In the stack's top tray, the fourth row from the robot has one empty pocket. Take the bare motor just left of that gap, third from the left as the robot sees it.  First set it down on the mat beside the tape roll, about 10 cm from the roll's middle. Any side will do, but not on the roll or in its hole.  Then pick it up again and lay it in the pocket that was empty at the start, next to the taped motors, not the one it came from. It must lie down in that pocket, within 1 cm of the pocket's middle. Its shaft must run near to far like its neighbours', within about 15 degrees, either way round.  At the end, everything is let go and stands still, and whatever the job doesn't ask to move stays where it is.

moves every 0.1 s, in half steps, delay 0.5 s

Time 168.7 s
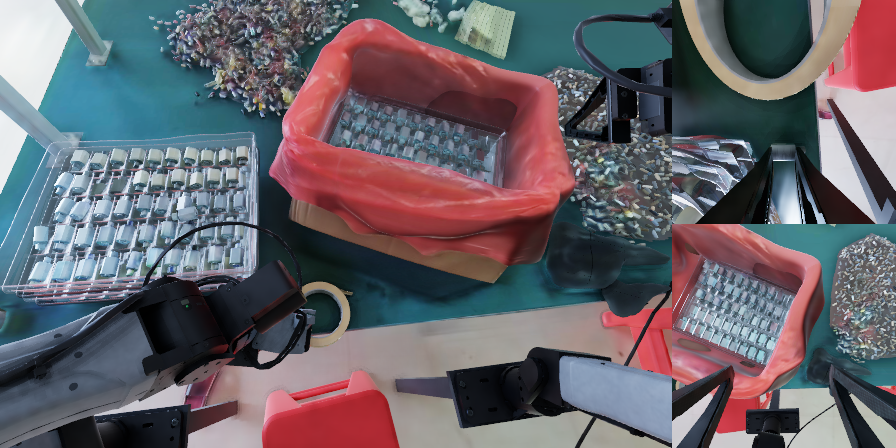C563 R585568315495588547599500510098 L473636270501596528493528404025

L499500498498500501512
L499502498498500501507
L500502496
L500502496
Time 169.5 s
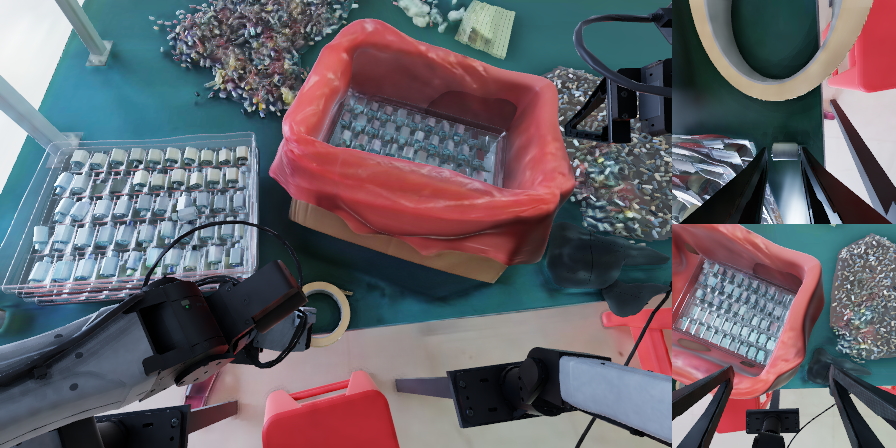C563 R585568315495588547599500510098 L473636271501595530493530405036

L512470500505472478500
L514470503510462471500
L509476504509454469500
L504482500510452471500
L503484501510450471500
L504482502510450471500
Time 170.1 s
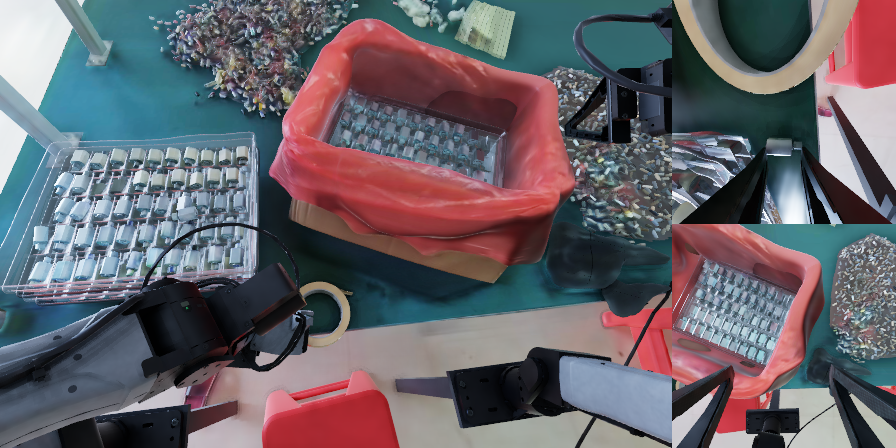C563 R585568315495588547599500510098 L473635270500596529497529404036

L501482506510448471500
L501484506512448469500
L500484504512448469500
L500484504512448469500
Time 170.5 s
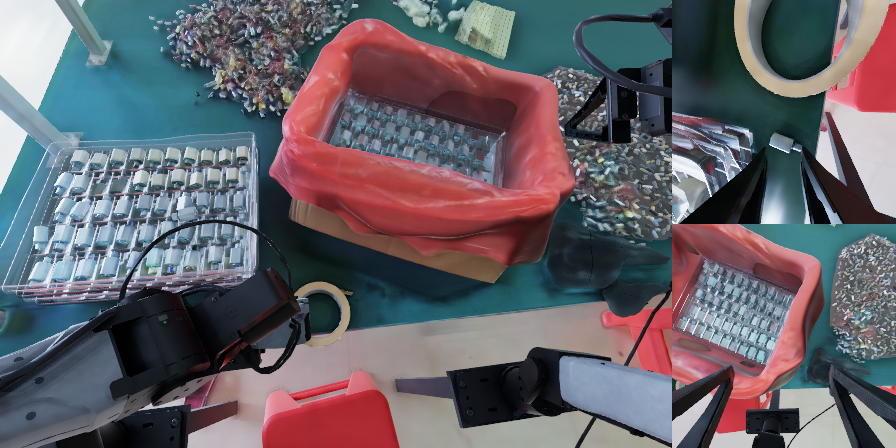C563 R585568315495588547599500510098 L474633269506594535520533408036

L500482507512448469500
L500482507512448469500
L500482507512448469500
L501482509512446469500
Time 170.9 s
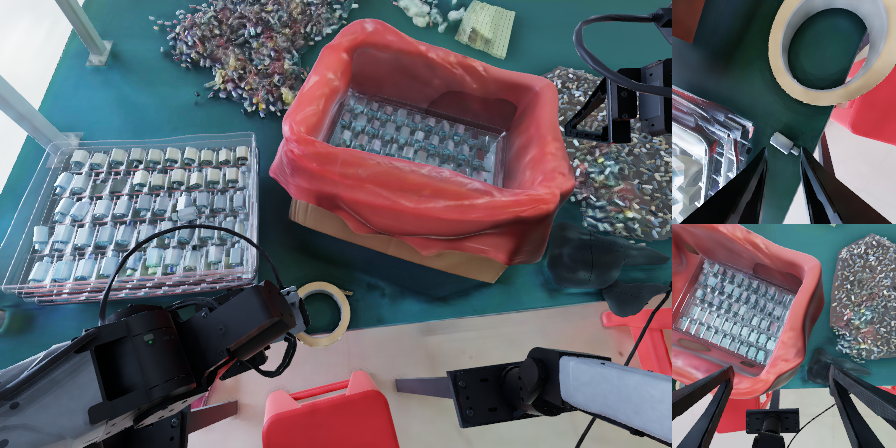C563 R585568315495588547599500510098 L474632269508591540542533415036

L499482510514446468500
L499482510514446468500
L498482508514446468500
L499482510514446468500
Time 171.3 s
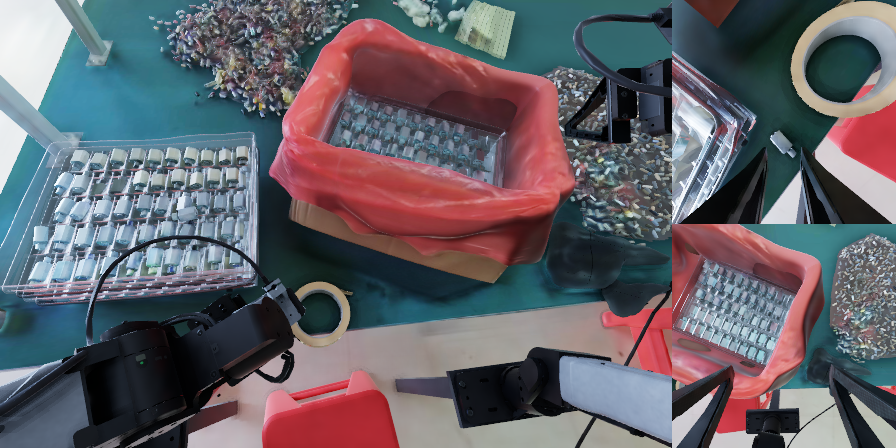C563 R585568315495588547599500510098 L474632269510588547566530431036

L500484512515446467500
L500488512514446468505
L499494510512446469505
L497498511512446469505
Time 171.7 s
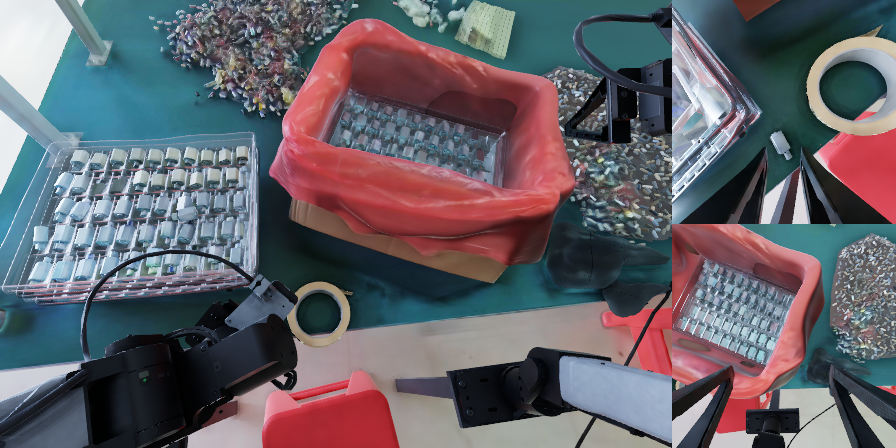C563 R585568315495588547599500510098 L475631269508584554583524449036

L500500512514448468500
L501502513512460477500
L497504511510472485500
L495502510507484491500
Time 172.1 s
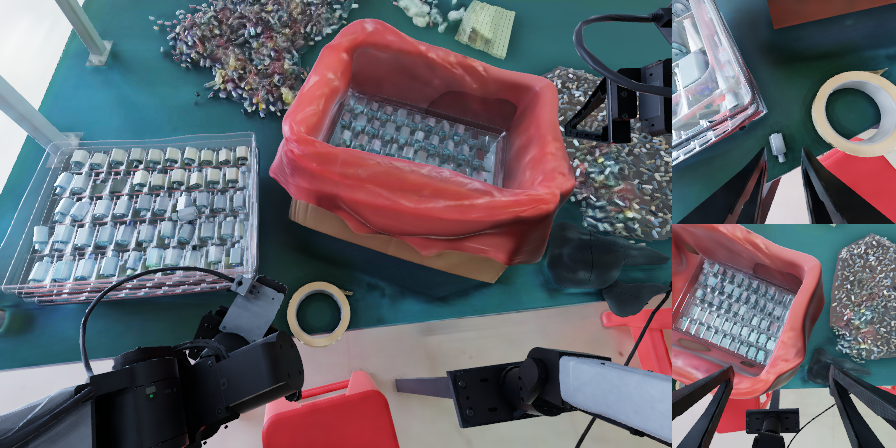C563 R585568315495588547599500510098 L475630269506580560595514471040

L496502509506490494500
L495504508505494497500
L495506508504494500500
L492502507503496501500
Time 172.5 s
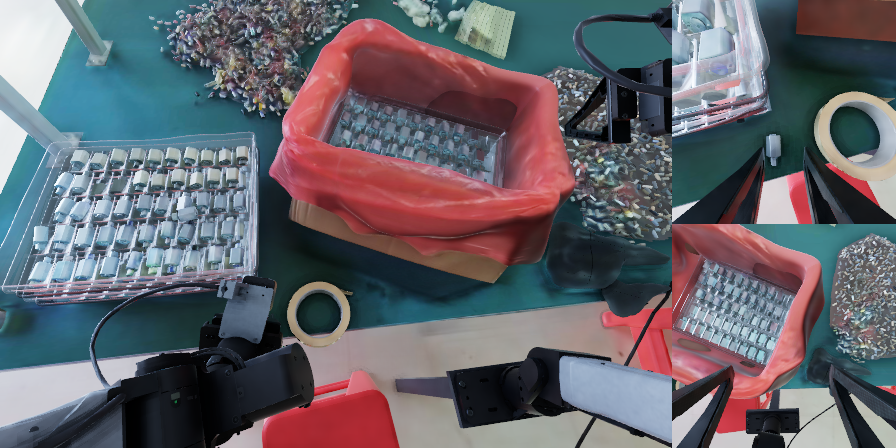C563 R585568315495588547599500510098 L476632270503577564599504491042

L494498506
L495496508
L495496508
L495496508
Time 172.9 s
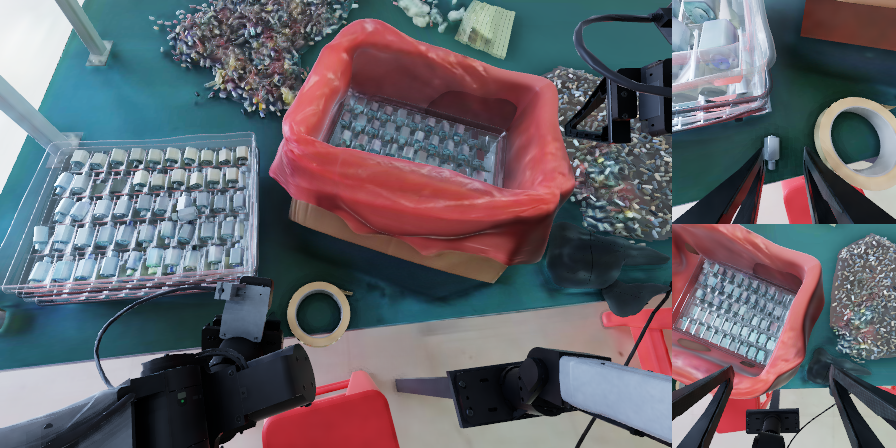C563 R585568315495588547599500510098 L476633270503576564600502493042

L494496506
L495496508
L495494508
L495494508
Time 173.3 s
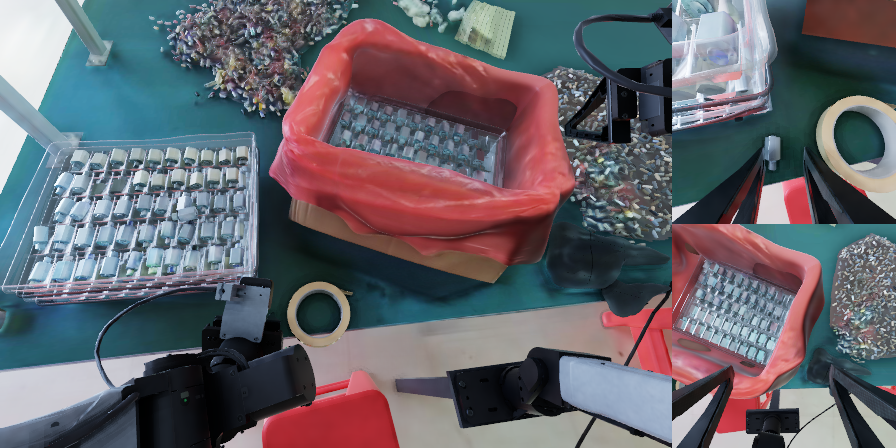C563 R585568315495588547599500510098 L476633270503576564600502493042

L495496508
L495494508
L495494508
L495496508
L495496508
L495496508
L494496506
L494496506
L496496505
L497494507
L495494508
L497494507
L497494507
L497494507
L497494507
L497494507
L491498505504498500509
L487500505504498500509
L487500505503498501505
L488496507502500499500
L486496508
L485496507503502498500
L485500507502504499500
L485502507502506499500
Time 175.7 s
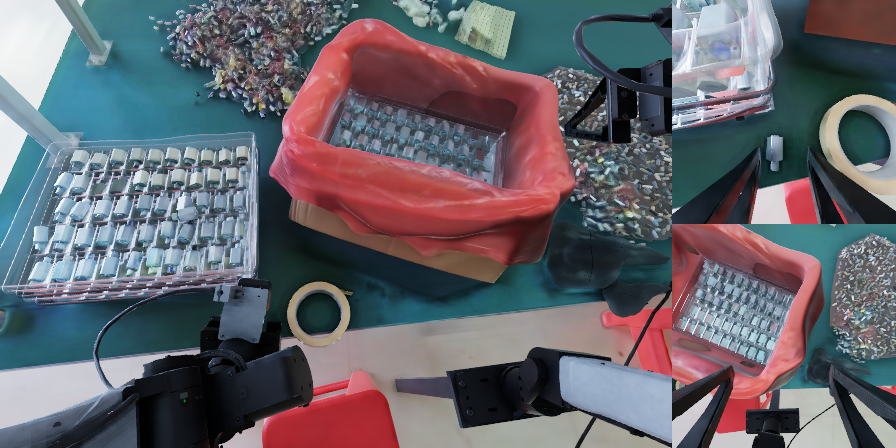C563 R585568315495588547599500510098 L475635270502576565600503493051

L487502505
L490506503
L495508503
L497508502497504499500
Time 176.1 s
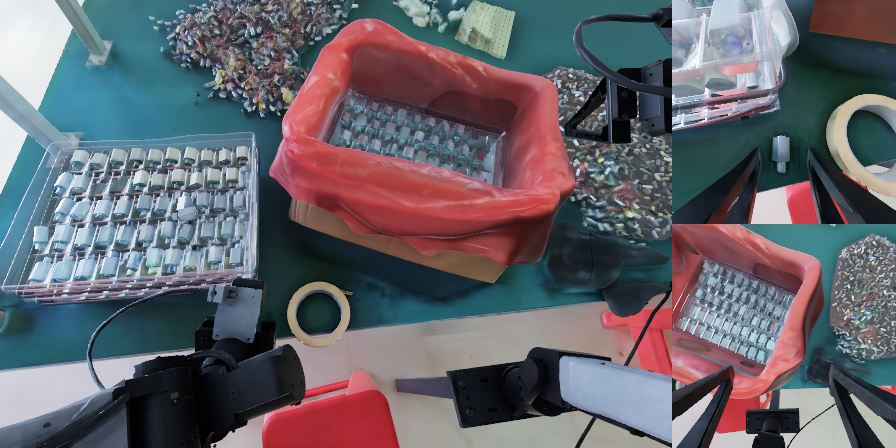C563 R585568315495588547599500510098 L473635270503575566600502493051

L496512500
L498514501
L497514499
L497518499
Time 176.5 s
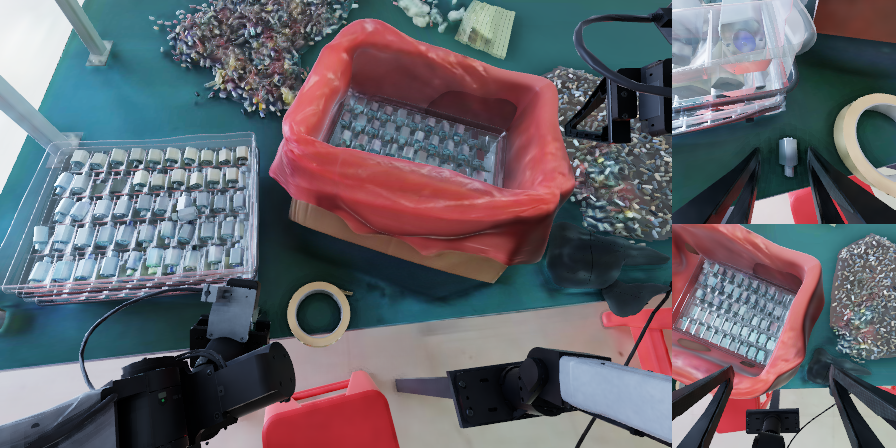C563 R585568315495588547599500510098 L471636271504574567600502492051

L497522499
L497520499
L496520498
L496520498
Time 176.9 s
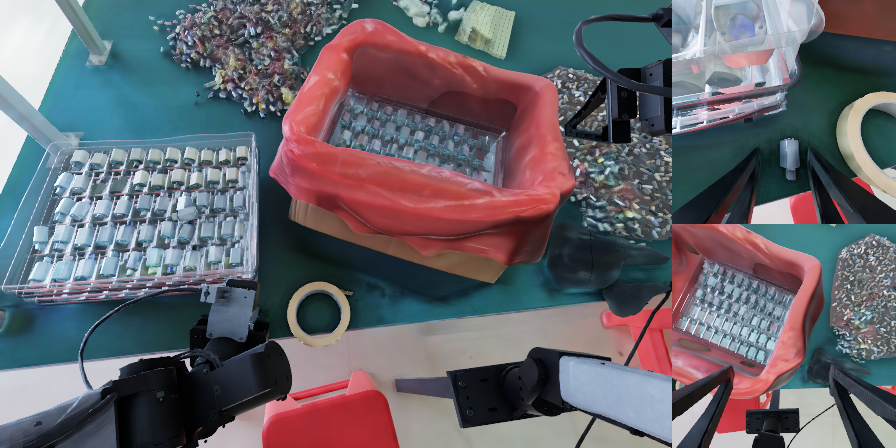C563 R585568315495588547599500510098 L471638271505574567600501491051

L500500500500500500500
L500500500500500500500
hold
hold
